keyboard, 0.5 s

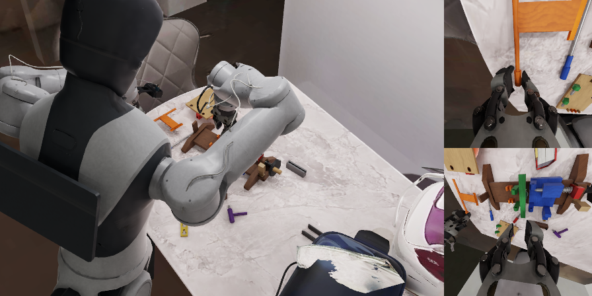R 2 1229 1263, -8 97 21, 75 20 -63, 24. L -281 1355 1406, 19 97 14, 68 -3 -73, 14. Camera 1398, 0 72 69, 100 0 0

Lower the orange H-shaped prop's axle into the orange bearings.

R> a15 r45 s36 i8 e4 j13 L> d30 r60 s59 k13 l13 x14
